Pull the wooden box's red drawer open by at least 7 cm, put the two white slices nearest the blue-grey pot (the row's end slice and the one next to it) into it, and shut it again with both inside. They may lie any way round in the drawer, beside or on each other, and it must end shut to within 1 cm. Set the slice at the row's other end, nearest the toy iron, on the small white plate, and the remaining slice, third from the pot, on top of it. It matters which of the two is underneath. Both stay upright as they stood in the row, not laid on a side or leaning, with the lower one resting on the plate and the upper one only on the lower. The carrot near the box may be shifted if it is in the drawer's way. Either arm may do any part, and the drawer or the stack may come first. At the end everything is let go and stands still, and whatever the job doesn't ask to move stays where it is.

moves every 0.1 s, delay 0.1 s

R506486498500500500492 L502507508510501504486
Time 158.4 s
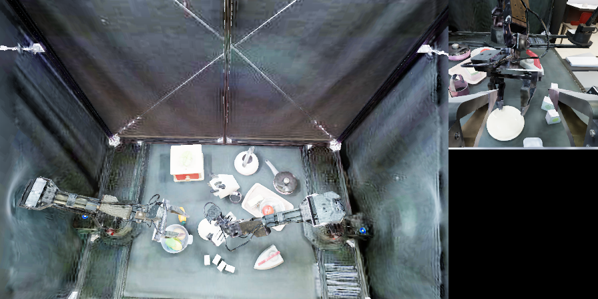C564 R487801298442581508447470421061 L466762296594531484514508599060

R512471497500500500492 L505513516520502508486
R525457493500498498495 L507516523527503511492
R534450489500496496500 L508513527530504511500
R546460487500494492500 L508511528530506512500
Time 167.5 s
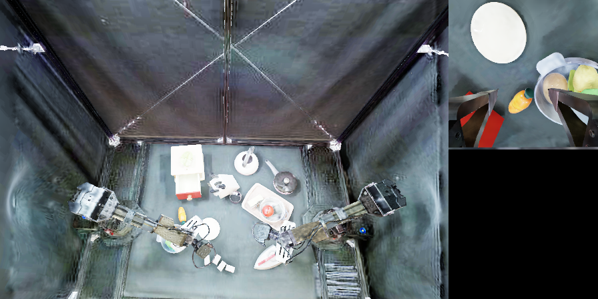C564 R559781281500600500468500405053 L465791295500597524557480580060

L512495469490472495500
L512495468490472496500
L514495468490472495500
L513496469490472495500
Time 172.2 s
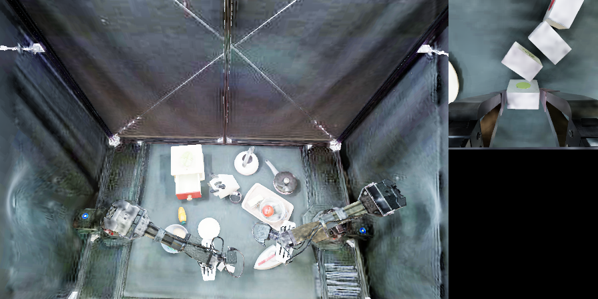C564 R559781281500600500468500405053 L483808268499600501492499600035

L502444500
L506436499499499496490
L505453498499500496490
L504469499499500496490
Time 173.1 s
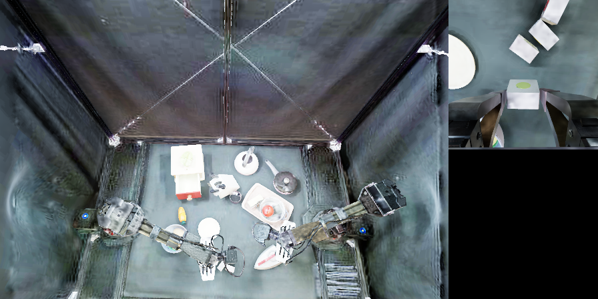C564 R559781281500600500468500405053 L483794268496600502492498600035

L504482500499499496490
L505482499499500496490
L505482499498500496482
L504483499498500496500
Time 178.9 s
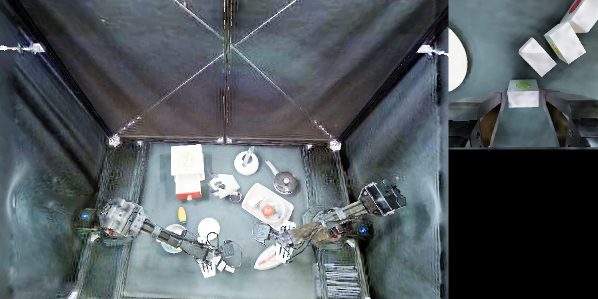C564 R559781281500600500468500405053 L482806270502600500475501597036

L500497499500500499465
L500480499
L499463500
L501449499
L503443498499500497490
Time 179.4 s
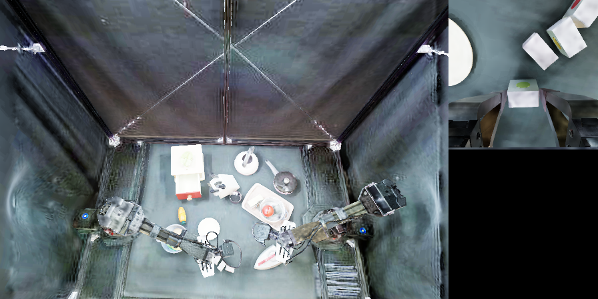C564 R559781281500600500468500405053 L481800271499600501475499597036

L504458498499500497490
L504474498499500497490
L503485498
L503487497499500497490
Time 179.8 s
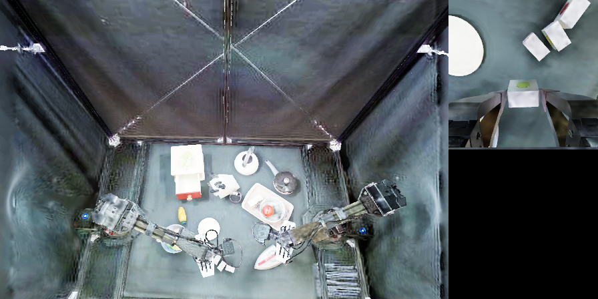C564 R559781281500600500468500405053 L481793271499600501475499597036

L504487497499500497490
L503486498499500497490
L503487498499500497490
L505487497499500496490
L504487498499500497490
L504487498499500497490
L504487498499500497490
L503487498499500497490
L504488498499500497490
L504488498499500497490
L504488499499500497490
L504487498499500496490
L503488498499500497490
L504487497499500496490
L504488499499500497490
L503487499499500497490
L503488498499500497490
L504488498499500497490
L503487498499500497490
L503487498499500497490
L503489498499500497490
L499482512500510496490
L494477526500519497490
L490472540501525497490
L488473547501525498490
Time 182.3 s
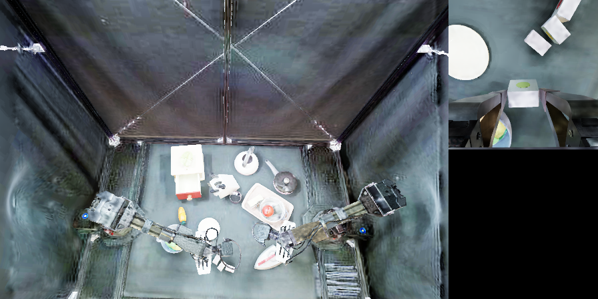C564 R559781281500600500468500405053 L479789275501600501492499600036

L487473548501525497490
L485476546502526498490
L485476545502527498490
L484476545502527498490
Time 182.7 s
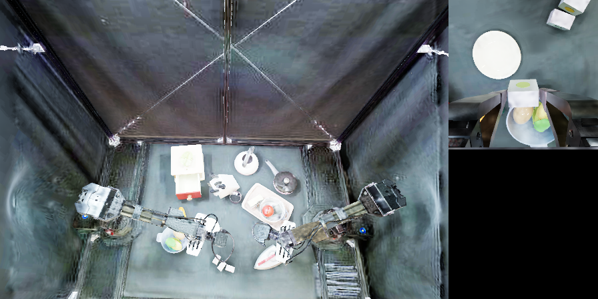C564 R559781281500600500468500405053 L475782291502600503526497596036

L485477546502526498490
L485478546502526498490
L485481548502526498490
L484483548502526498490
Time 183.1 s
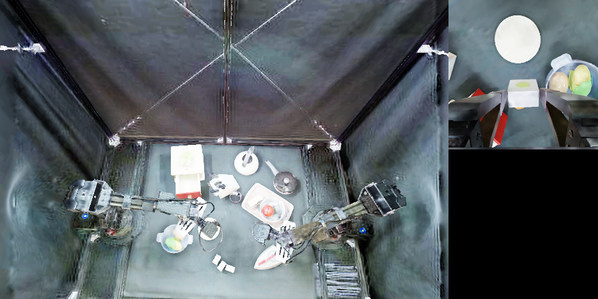C564 R559781281500600500468500405053 L469775309505600504563494578036

L485487549502526499490
L486490551502526499490
L485493551502526499490
L485495553502525498490
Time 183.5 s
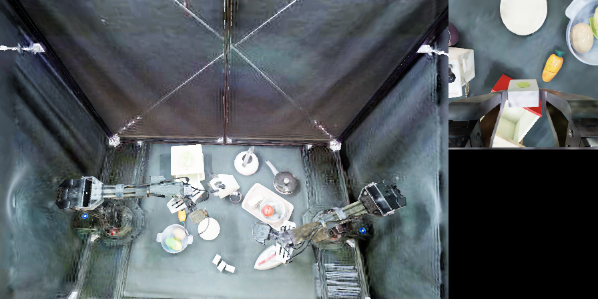C564 R559781281500600500468500405053 L464772327506600506586492550036

L486496553502525498490
L487497553501526499490
L489507546501522499490
L493517539501517499490
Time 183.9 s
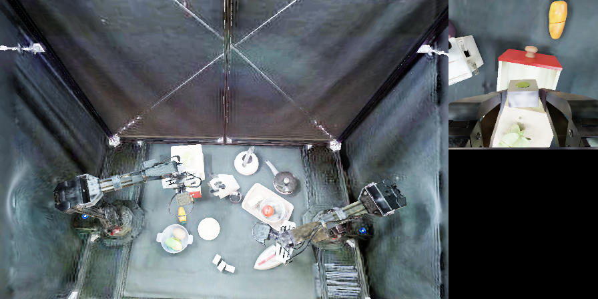C564 R559781281500600500468500405053 L459773346509599506598490518036

L499529523500509499490
L501538511499503500490
L503541504
L503540501
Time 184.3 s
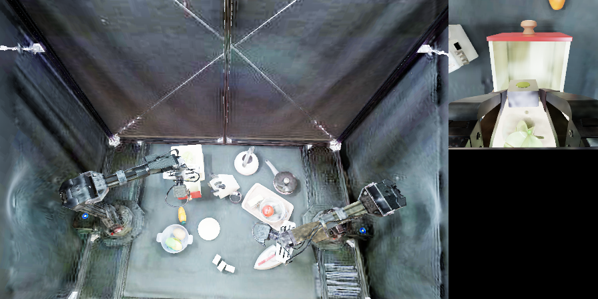C564 R559781281500600500468500405053 L460784352510599506599490510036

L502532501
L501526501
L500521501
L500521501
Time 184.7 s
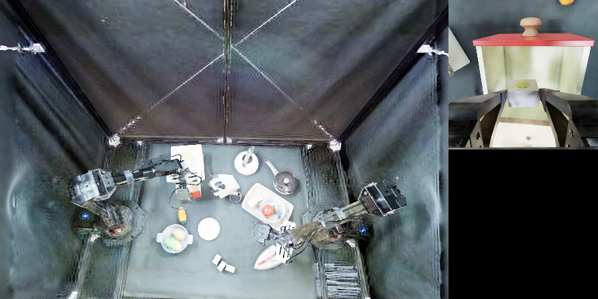C564 R559781281500600500468500405053 L461794353510599506599489510036

L500513501
L499506501
L499501500499500500514
L498500500499500500507
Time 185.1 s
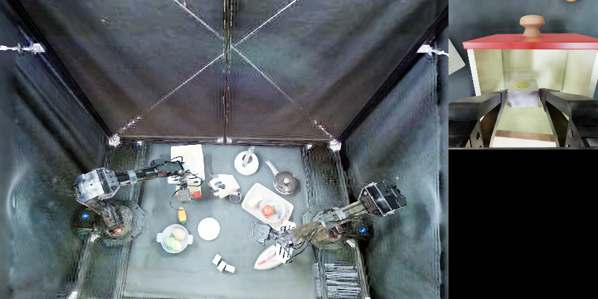C564 R559781281500600500468500405053 L461798353510599506599489510036

L499500500500500500505
hold
hold
hold
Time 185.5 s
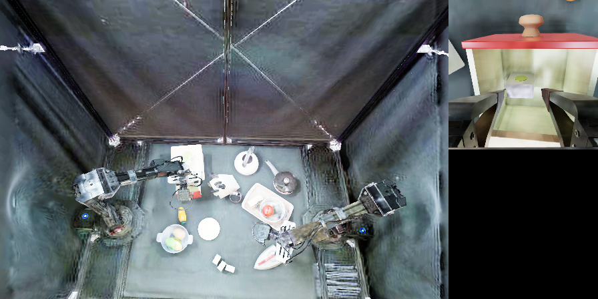C564 R559781281500600500468500405053 L461798353510599506599489510043

hold
L497484498
L497465497
L497446496
L499437494
L502452475501499498508
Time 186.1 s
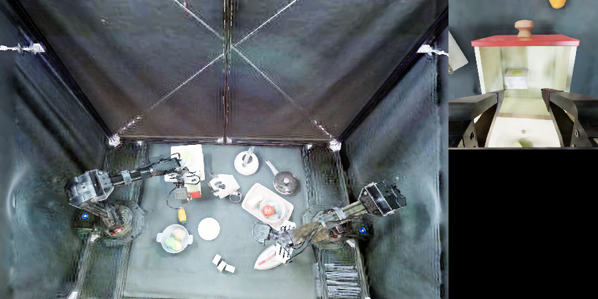C564 R559781281500600500468500405053 L458787352508600505599491510043

L506469456500498499508
L515488440500495499515
L519499437499490499511
L524507439498484500506
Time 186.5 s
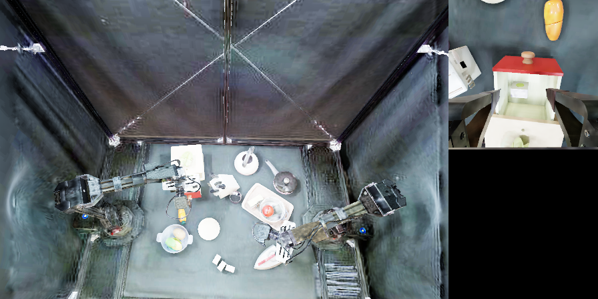C564 R559781281500600500468500405053 L461778337509599505598490517057

L529509441498480501500
L532511442498477502500
L535510443498476501500
L535510442498476500500
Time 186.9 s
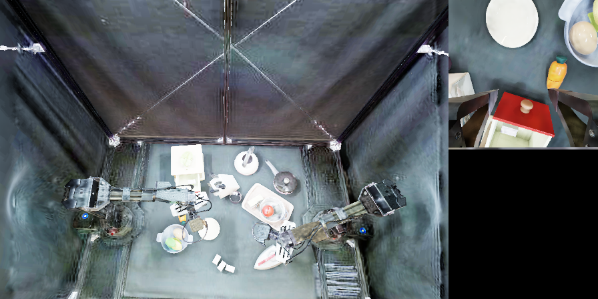C564 R559781281500600500468500405053 L471783313505600504587494548060

L535509442498476500500
L536508442497476500500
L536508441497476500500
L533508446497477500500
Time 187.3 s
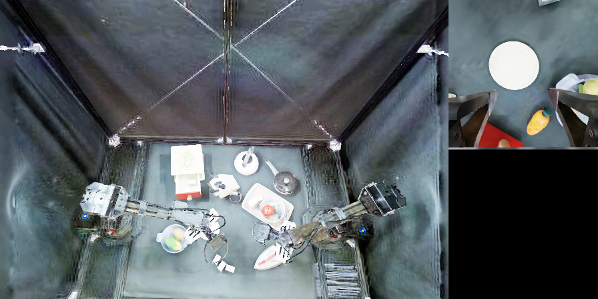C564 R559781281500600500468500405053 L482788293502600502567497574060

L530505449497479499500
L521501468498488498500
L512497485499496498500
L507494496
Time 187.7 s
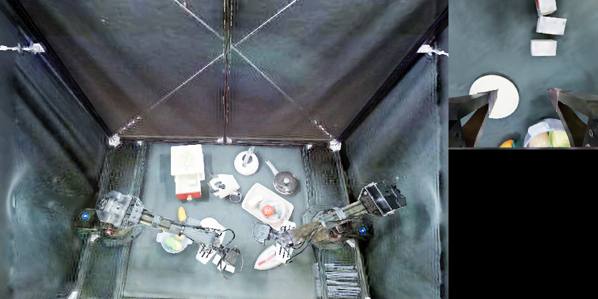C564 R559781281500600500468500405053 L488791281500600501553499585060

L506494498
L506492498
L505493498
L505493498
L505493498
L506493498
L505493498
L505494499
L505494499
L506493498
L505494500
L505494499
L506494498
L505494499
L505494498
L505494498
L505494498
L505493498
L505493498
L505493498
L505494499
L506494498
L509496486
L514497474
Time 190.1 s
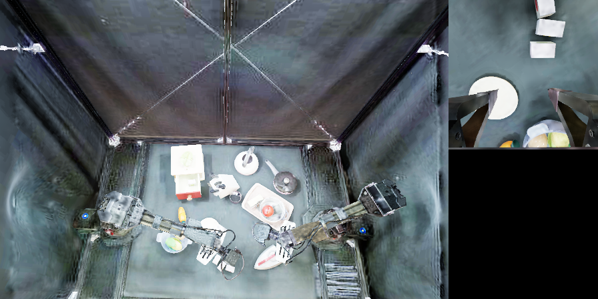C564 R559781281500600500468500405053 L489791281500600501552499585060

L515505467
L514510465
L511516477
L509520487
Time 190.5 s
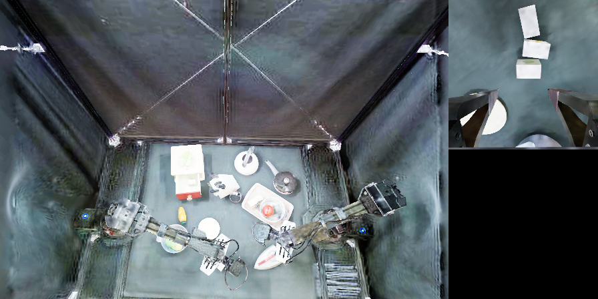C564 R559781281500600500468500405053 L492797270500600501553500585060

L508517494499500497500
L506516497
L503515498
L503513498
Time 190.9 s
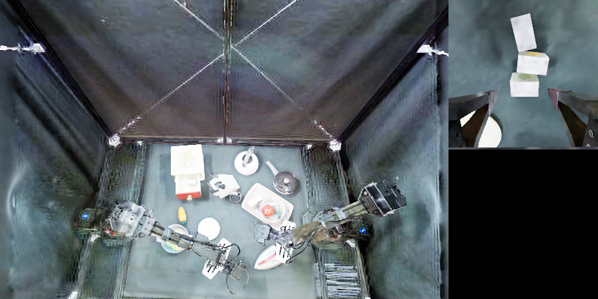C564 R559781281500600500468500405053 L494804269501600500553499585060

L502507498500500499460
L501501499500499499460
L501497498500500499460
L501497499500500499466
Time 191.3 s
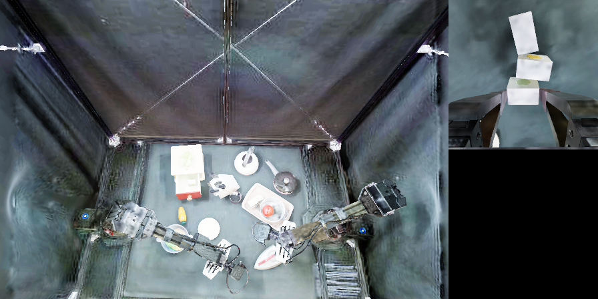C564 R559781281500600500468500405053 L494807269501600500552499585035

L502497499500500498466
L502497498500500498466
L502479497
L501461498
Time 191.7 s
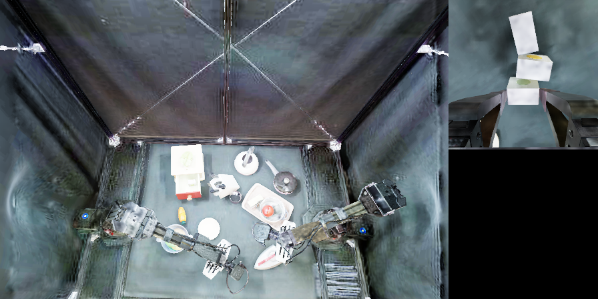C564 R559781281500600500468500405053 L493807269500600501552499585035

L504446498
L506440496498500496490
L507454496498500495490
L506470496499500496490
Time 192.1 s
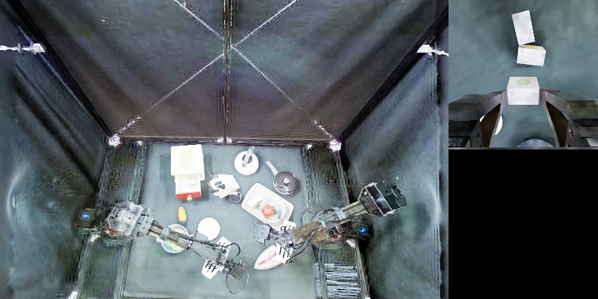C564 R559781281500600500468500405053 L492794270498600501552500585035

L505481497499500496490
L505484497499500496490
L505485497499500496490
L505485496498500496490
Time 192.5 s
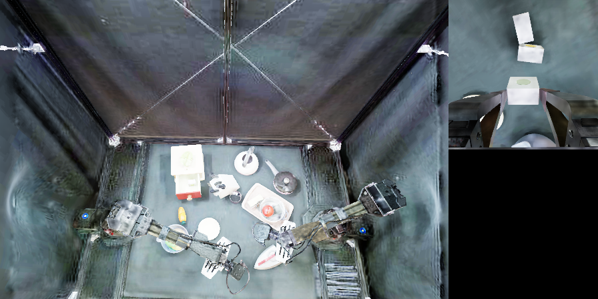C564 R559781281500600500468500405053 L492793270498600501552500585035

L506485497498500495490
L506485497499500495490
L505485497499501496490
L504486497499500496490
L505485497499500496490
L505485497499500496490
L505485497499500496490
L506485497499500496490
L505485496499501496490
L506484497498500495490
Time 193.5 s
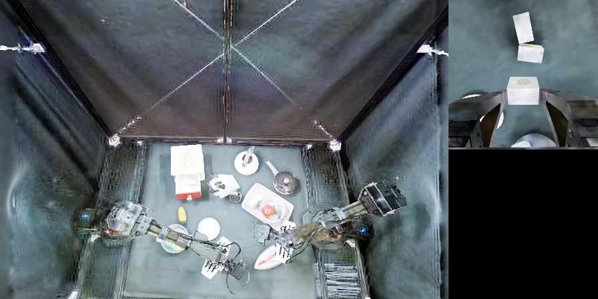C564 R559781281500600500468500405053 L492793270498600501552500585035

L505487497499500496490
L505486497499500496490
L505486497499500496490
L505487498499500496490
L504487497499500496490
L505486497498500496490
L505486497499500496490
L505486498499500496490
L505486498499500496490
L496480513499506495490
L488473528499512495490
L480468545500516495490
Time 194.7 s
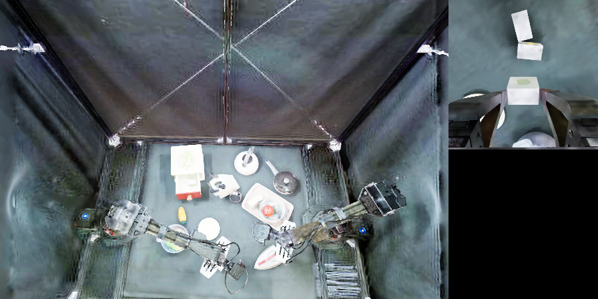C564 R559781281500600500468500405053 L490791273499600501559499581035

L477468555500516495490
L475467557500517495490
L473469558501518495490
L472470556501518496490
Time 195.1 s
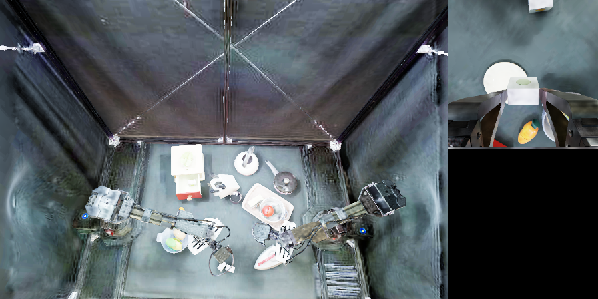C564 R559781281500600500468500405053 L481782293502600502576497565035

L472472556501517496490
L473475558501518496490
L473479559501518496490
L475485560501518497490
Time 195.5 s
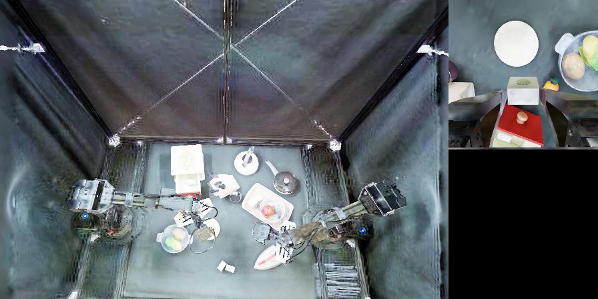C564 R559781281500600500468500405053 L471774313506600503589494544035

L476490561502518497490
L477494561501518497490
L478496562501517497490
L483506552501514497490
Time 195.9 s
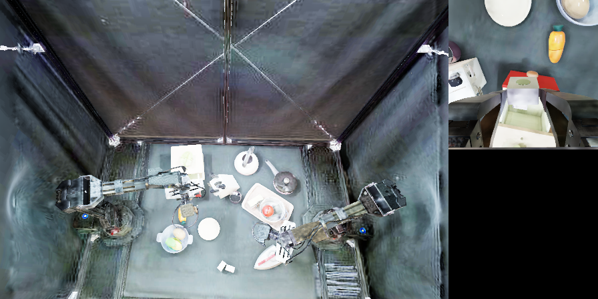C564 R559781281500600500468500405053 L463772336508600503598492520035

L487516543501511497490
L496528523500507498490
L502538509
L505541501
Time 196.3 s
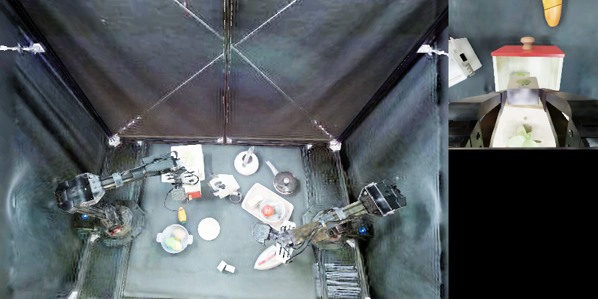C564 R559781281500600500468500405053 L459781347510599503599490511035

L505541498
L505534498
L505527498
L504523497
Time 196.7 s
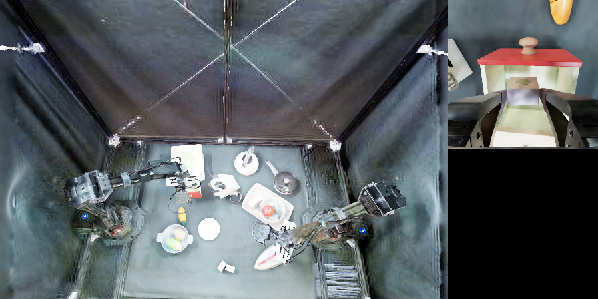C564 R559781281500600500468500405053 L461793347510599503599489511035

L504521497
L503514497
L501507497
L501502497500501500514
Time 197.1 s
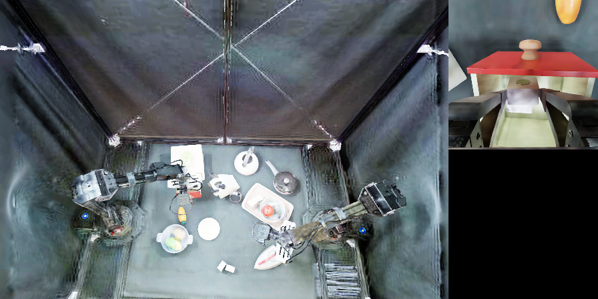C564 R559781281500600500468500405053 L461798347510599503599489511035

L501501497500501500507
L502501497500501500505
L501501498
L501501498
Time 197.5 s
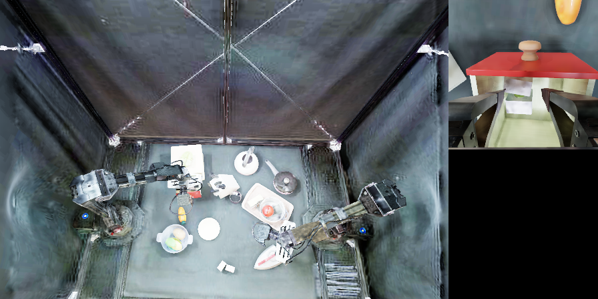C564 R559781281500600500468500405053 L461798347510599503599489510043

L502500498
L502500498
L499486498
L499469499
L499453499
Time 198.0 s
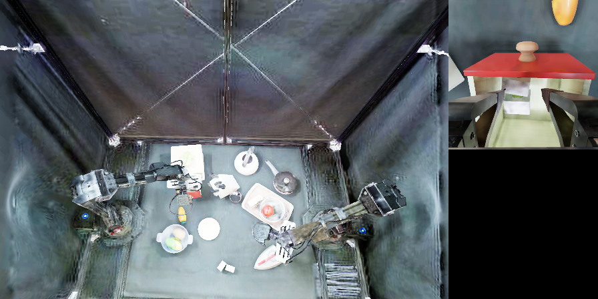C564 R559781281500600500468500405053 L460795346509600502599491510043

L500443501
R483504494 L499450485502500496467
R467508487 L498459470504499495467
R450511479 L501484455507499493480
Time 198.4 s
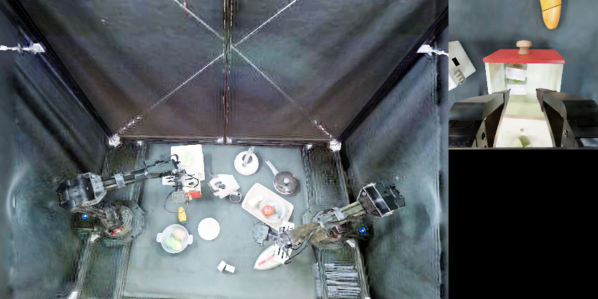C564 R557782280501600500468500405053 L458781344510599504599489511021

R443512476 L501506448510499492500
R440513474 L506529457515499489500
R440513473 L510542469518499487500
R445510475 L512542480517500487500
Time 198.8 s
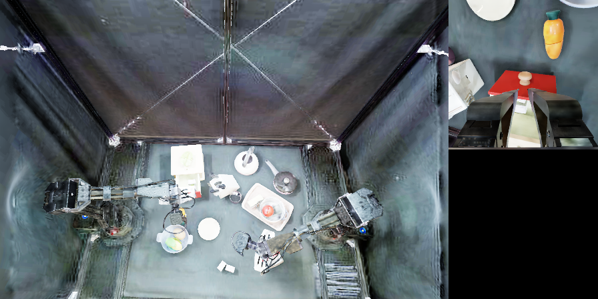C564 R535788271502600500468501405053 L460786327522595521596474514009

R451509477 L511537487515501489500
R470504486 L507523493510502494500
R486499492 L505510496505503497500
R495496496 L502503499
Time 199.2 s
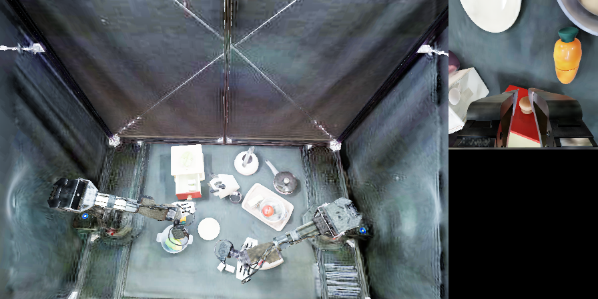C564 R524792266502600500468501405053 L463795323532589532593464509009

R497496497 L501502500
R498496497 L501502499
R498495497 L500502499
R498495497 L501501499
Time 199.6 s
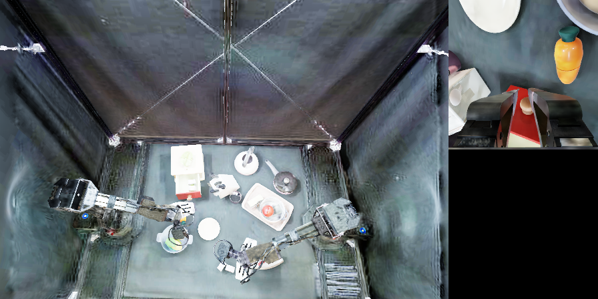C564 R523791266501600500468501405053 L462795324532589532593464509009

R497495498
R498495497 L501502499
R498495496 L501501499
R498495497 L501501499
R498495497 L501502499
R498495497 L501501499
R497495497
R498496497 L502501499
R498495497 L501501499
R498496498
R499497498
R499497498
R499497498
R499496498
R499496499
R499497499 L502500499
R499497498
